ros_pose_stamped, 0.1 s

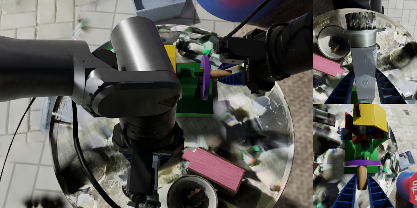R 490 -100 144, 16 53 -83, 98 2 21, 20. L 299 56 137, -19 1 -98, 1 100 1, 41. Camera 126 34 797, 41 1 -91, 3 -100 0
right_pose: {position: {x: 0.4905, y: -0.0996, z: 0.1436}, orientation: {x: -0.648, y: -0.704, z: -0.261, w: 0.125}}
right_gripper: {position: 0.0204}
left_pose: {position: {x: 0.2992, y: 0.0557, z: 0.1369}, orientation: {x: -0.004, y: -0.995, z: -0.004, w: 0.096}}
left_gripper: {position: 0.0409}

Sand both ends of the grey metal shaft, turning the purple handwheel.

right_pose: {position: {x: 0.4906, y: -0.0996, z: 0.1437}, orientation: {x: -0.649, y: -0.704, z: -0.261, w: 0.124}}
right_gripper: {position: 0.0000}
left_pose: {position: {x: 0.3004, y: 0.0472, z: 0.1425}, orientation: {x: 0.001, y: -0.995, z: 0.000, w: 0.096}}
left_gripper: {position: 0.0000}
